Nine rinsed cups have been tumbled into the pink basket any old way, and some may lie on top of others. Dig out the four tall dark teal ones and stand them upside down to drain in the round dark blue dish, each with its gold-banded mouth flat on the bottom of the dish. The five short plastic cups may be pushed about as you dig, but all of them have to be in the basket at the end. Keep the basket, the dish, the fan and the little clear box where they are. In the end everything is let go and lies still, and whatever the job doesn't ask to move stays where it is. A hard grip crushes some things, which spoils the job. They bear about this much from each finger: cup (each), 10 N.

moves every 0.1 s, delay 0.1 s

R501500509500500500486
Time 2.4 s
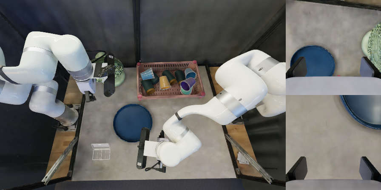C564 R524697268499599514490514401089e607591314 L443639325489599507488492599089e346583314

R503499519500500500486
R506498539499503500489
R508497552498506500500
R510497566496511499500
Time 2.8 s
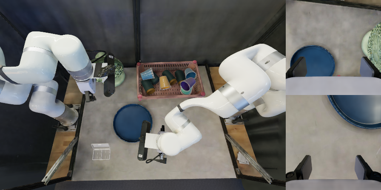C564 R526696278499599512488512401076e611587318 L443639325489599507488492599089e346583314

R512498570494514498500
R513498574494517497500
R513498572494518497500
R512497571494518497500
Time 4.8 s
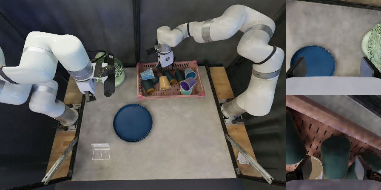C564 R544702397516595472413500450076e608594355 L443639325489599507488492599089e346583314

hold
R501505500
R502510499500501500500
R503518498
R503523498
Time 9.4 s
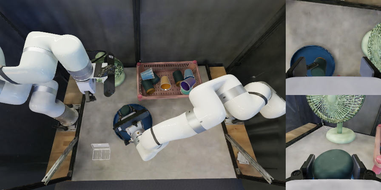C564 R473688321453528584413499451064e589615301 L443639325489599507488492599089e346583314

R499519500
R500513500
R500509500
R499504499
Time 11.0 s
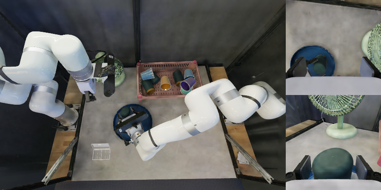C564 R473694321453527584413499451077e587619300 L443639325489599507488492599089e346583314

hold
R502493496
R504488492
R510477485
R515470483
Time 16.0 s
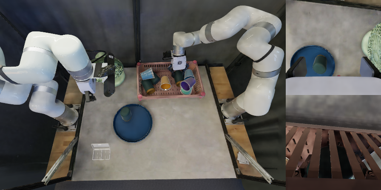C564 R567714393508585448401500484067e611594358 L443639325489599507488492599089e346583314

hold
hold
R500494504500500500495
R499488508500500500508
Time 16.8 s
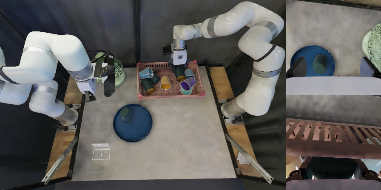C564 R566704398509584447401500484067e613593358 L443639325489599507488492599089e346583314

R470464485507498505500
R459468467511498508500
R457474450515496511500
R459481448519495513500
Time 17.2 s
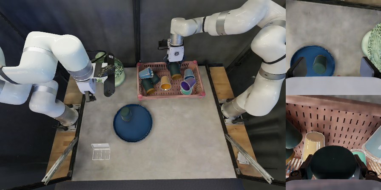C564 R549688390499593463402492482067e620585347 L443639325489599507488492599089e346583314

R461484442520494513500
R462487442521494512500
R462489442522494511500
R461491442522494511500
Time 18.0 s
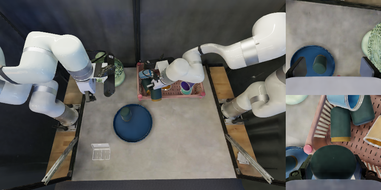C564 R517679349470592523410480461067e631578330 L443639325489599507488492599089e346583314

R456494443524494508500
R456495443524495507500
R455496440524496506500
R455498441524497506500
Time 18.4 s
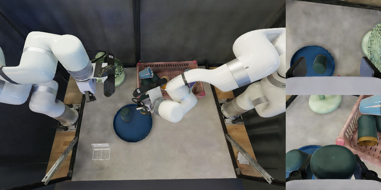C564 R500677328459574553414488450067e617584322 L443639325489599507488492599089e346583314

R454504439521497505500
R454509439518498504500
R462519451511499503500
R470527461505499502500
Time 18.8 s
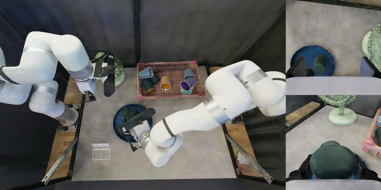C564 R483680304453553571416499445067e598600306 L443639325489599507488492599089e346583314

R483529483
R493530493
R498524500
R500519500
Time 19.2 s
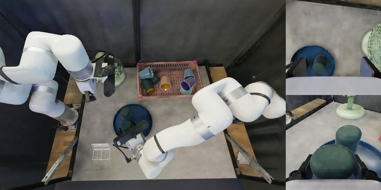C564 R477693297452550572416500445067e591614299 L443639325489599507488492599089e346583314

R500513500
R500510500
R499505500
hold
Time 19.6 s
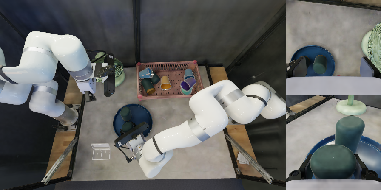C564 R477697297452550572416500445067e590616298 L443639325489599507488492599089e346583314

hold
hold
R500500500500500500515
R500500500500500500515
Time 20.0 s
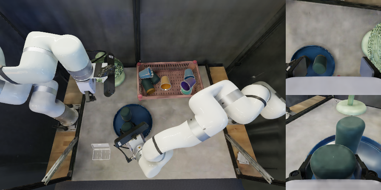C564 R477697297452550572417500445068e589616298 L443639325489599507488492599089e346583314

R500499500500500500512
hold
hold
hold
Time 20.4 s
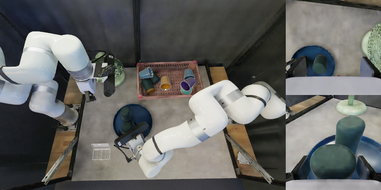C564 R477697297452550572417500445081e590616298 L443639325489599507488492599089e346583314

R502493497
R504486493
R511473488
R516464486499500500500
R530465501494503501500
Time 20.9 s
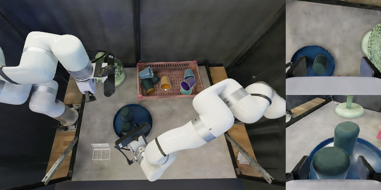C564 R480689294453550573416500445081e593611299 L443639325489599507488492599089e346583314

R542471518489506502500
R550479535484511501500
R554486540479514501500
R554490544478517500500
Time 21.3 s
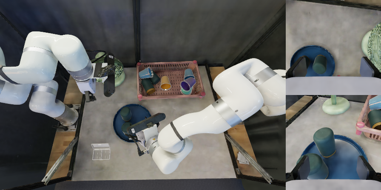C564 R500678304461566564409485460081e608591310 L443639325489599507488492599089e346583314

R554491545478519499500
R553494544478520499500
R553494545479521499500
R553496546481523497500
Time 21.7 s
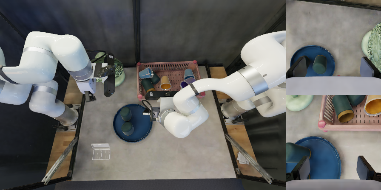C564 R519675319477584549403479490081e625580322 L443639325489599507488492599089e346583314

R553495546481524496500
R551496546482524495500
R551497546483525494500
R551499544485526493500
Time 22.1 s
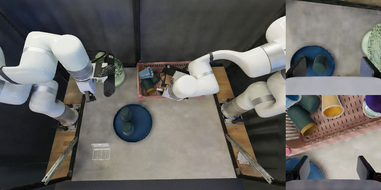C564 R541674337497596528405489530081e642576328 L443639325489599507488492599089e346583314

R551499545486526492500
R551501544486524490500
R551503545488524490500
R544508539492518492500
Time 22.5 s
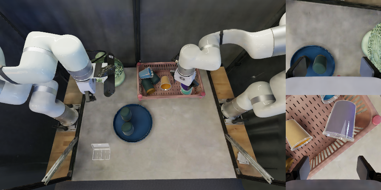C564 R562674355517598505422510562081e650576330 L443639325489599507488492599089e346583314

R539512532495512495500
R526513518497506497500
R515511509499503499500
R506506502
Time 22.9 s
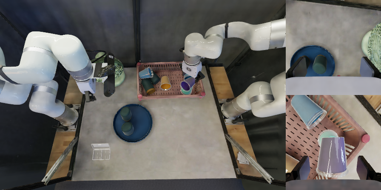C564 R576678366523597495433519572081e652576331 L443639325489599507488492599089e346583314

R503502501
hold
hold
R500506499500499499500
R500512499
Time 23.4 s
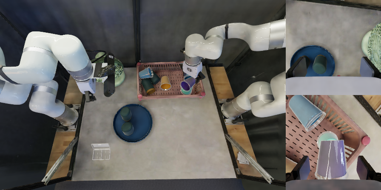C564 R577680367523597495434520572081e652576331 L443639325489599507488492599089e346583314

R504520498501499498500
R507524498
R508523497
R507521498
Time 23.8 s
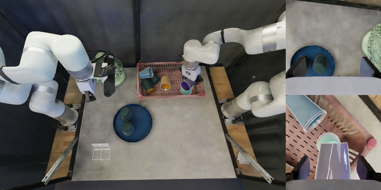C564 R577687366524597496433520572081e649576332 L443639325489599507488492599089e346583314

R506516499
R505512499
R502503499499500500495
R501497499499500500495
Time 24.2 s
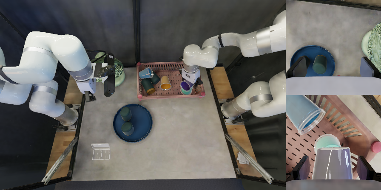C564 R579693366525597496433520571081e648576332 L443639325489599507488492599089e346583314

R500496500500501500495
R499498501500501500495
R500500501500500500495
R500500500500500500495
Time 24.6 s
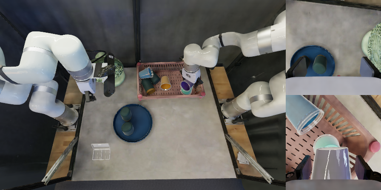C564 R579692366525597495433521572075e648576332 L443639325489599507488492599089e346583314

R500500500500500500495
R500500500500500500495
R500500500500500500495
hold
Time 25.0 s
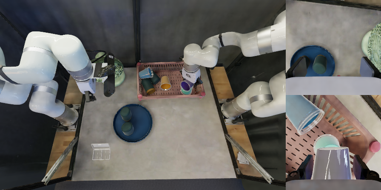C564 R579692366525597496433520572069e648576332 L443639325489599507488492599089e346583314

hold
hold
hold
R500500500500500500495
R500499500500500500495
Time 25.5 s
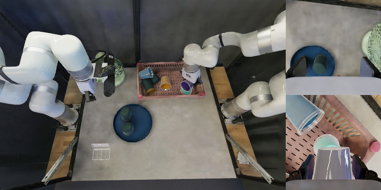C564 R579692366525597496433520572066e648576332 L443639325489599507488492599089e346583314

R498494500500500500495
R497489500500500500495
R491480504501497501495
R488475506501495501508
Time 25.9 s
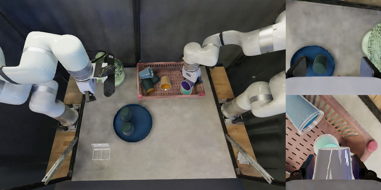C564 R579689366526597496433521571065e648576332 L443639325489599507488492599089e346583314

R482489516501487501500
R479506525501480502500
R479526530502473500500
R478537534503468499500
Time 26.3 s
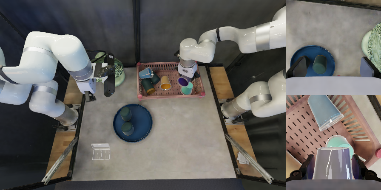C564 R570689376523597506414517547065e641577333 L443639325489599507488492599089e346583314

R485541526502471497500
R490538520502476496500
R495532511501486497500
R498528505500494498500
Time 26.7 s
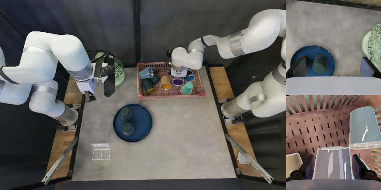C564 R564704385522596516403520515066e627580336 L443639325489599507488492599089e346583314

R500521502
R502517500
R501512500
R501510500
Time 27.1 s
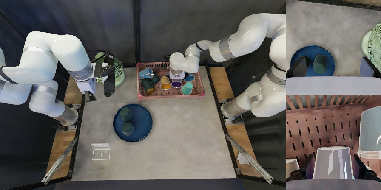C564 R564711385522596517403520513066e622582337 L443639325489599507488492599089e346583314

R501505500
R501502499
hold
hold
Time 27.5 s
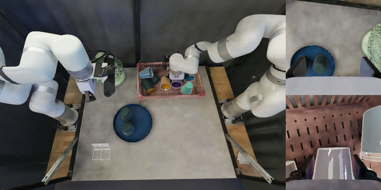C564 R564712385523596517403520513066e620582337 L443639325489599507488492599089e346583314

R500500500500500500514
R500499500500500500511
R500500500500500500508
hold
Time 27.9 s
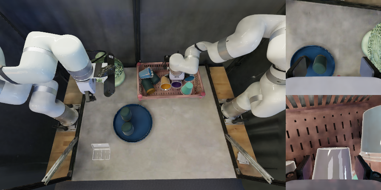C564 R564712385523596517403521513076e621582337 L443639325489599507488492599089e346583314

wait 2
R500492500
R499484500
R495467499501503502513
R492455499501505503513
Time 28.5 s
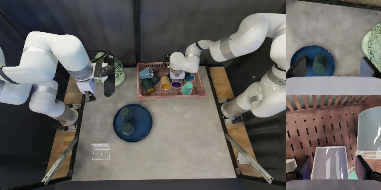C564 R565708385524596516403521514078e623581336 L443639325489599507488492599089e346583314

R477452501501517510510
R467456503502530516500
R458464505501536517500
R453471506499538518500
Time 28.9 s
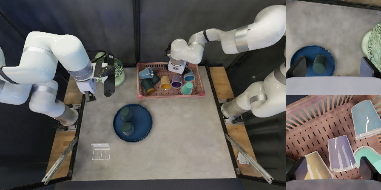C564 R552688385510599511415503553089e630579335 L443639325489599507488492599089e346583314

R449478507498538516500
R448481508496539515500
R446488508494538515500
R446493508492537514500
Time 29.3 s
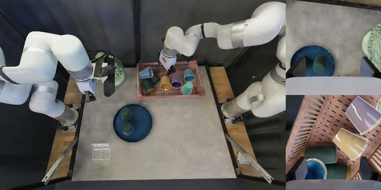C564 R533682387493600504454493589089e625580336 L443639325489599507488492599089e346583314

R457505506493529510500
R465513505495520507500
R480516502496511503500
R490514501498505501500
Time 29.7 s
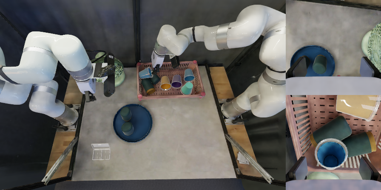C564 R517684389481598500493499600089e616585338 L443639325489599507488492599089e346583314

R495506501
R499502500
hold
hold
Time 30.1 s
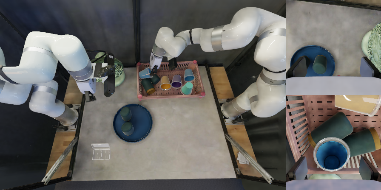C564 R515687389480598499496500600089e612586339 L443639325489599507488492599089e346583314

hold
R498505500
R497510500500502499500
R496518499
R495521499
R497521499
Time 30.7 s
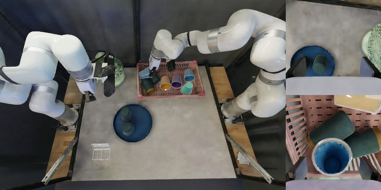C564 R513693389480598500498500600089e609588339 L443639325489599507488492599089e346583314

R497519500
R498515500
R499512499
R500503500500501500495
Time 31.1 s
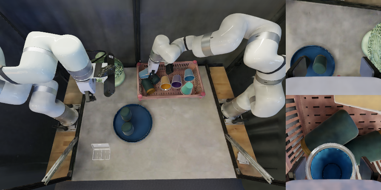C564 R512698389481598500498500600089e606590340 L443639325489599507488492599089e346583314

R501498500500500499495
R500497500500500500495
R499498500500500500495
R500500500500500500495
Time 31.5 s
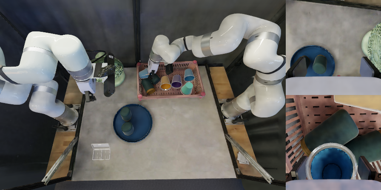C564 R512698389481598500498500600084e606590340 L443639325489599507488492599089e346583314

R500500500500500500495
R500500500500500500495
hold
hold
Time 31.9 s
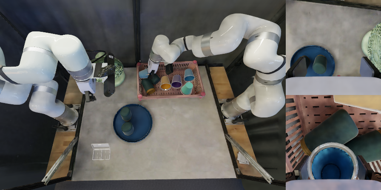C564 R512698389481598500498500600078e606590340 L443639325489599507488492599089e346583314

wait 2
R502493500500500500495
R503486500500500500495
R507472501500497501495
R511463502500494501508
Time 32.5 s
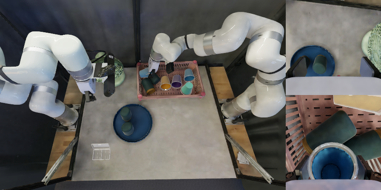C564 R514693389481598499496501600077e611588339 L443639325489599507488492599089e346583314

R525466507501483503500
R538476511501471505500
R551492513500467506500
R553501514501465507500
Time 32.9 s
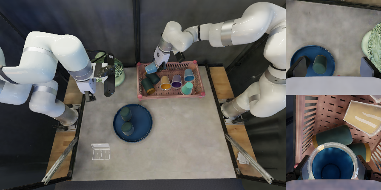C564 R526682393477597494463497593077e621582340 L443639325489599507488492599089e346583314

R554511513501465507500
R551515513502465509500
R546525512502469509500
R540532510502473508500
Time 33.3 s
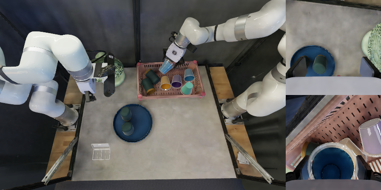C564 R546686399471594482420486559077e630580341 L443639325489599507488492599089e346583314

R525536505501484504500
R512535502500495501500
R504528498
R502522498
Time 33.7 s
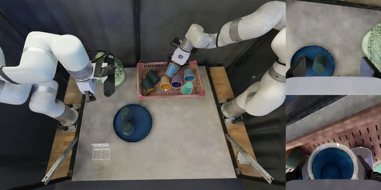C564 R555700401469592478411480541077e628581345 L443639325489599507488492599089e346583314

R500515499
R501511499
R501505500
R501502499
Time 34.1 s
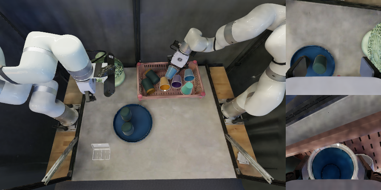C564 R555705401469592478411480541077e625582347 L443639325489599507488492599089e346583314

hold
hold
hold
R500500500500500500514
R500499500500500500507
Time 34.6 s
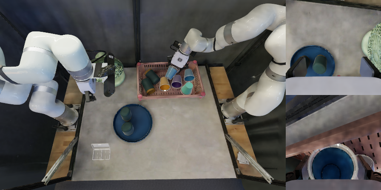C564 R555706401469593478411480541078e625583347 L443639325489599507488492599089e346583314

hold
hold
hold
hold
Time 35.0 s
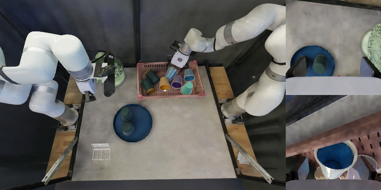C564 R555705401469593478411480541085e625582347 L443639325489599507488492599089e346583314

R503492502
R505485504
R507470507
R509460508501498500500
R496462498502494501500
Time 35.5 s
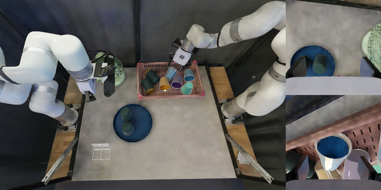C564 R558697401471593477410482540085e629581345 L443639325489599507488492599089e346583314

R484470485502490501500
R467483466501481501500
R455491458502476502500
R450501451501473501500
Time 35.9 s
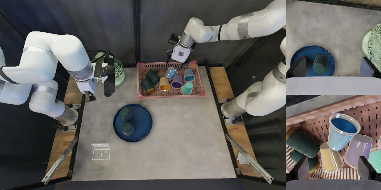C564 R550687393474593473404479521085e631579341 L443639325489599507488492599089e346583314

R450505451501473501500
R449511453500473502500
R448515453499473503500
R455522464499479503500
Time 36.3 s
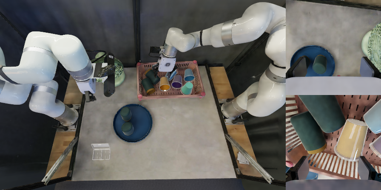C564 R529690373485593465404477481085e620584342 L443639325489599507488492599089e346583314

R461525472499483502500
R476522485500491501500
R485516492500496501500
R495508499
